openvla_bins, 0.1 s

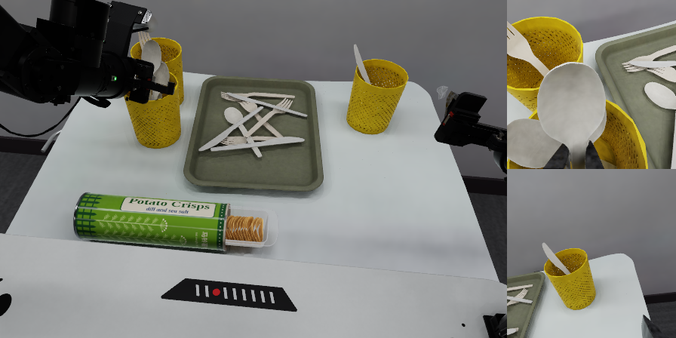R 286 -76 501, -1 -60 80, 97 19 16, 88. L -171 -144 653, 28 -17 94, 93 29 -23, 10. Camera 507, 3 -68 -73

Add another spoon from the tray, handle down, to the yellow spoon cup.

128 128 128 128 128 128 255 128 128 128 128 128 128 0
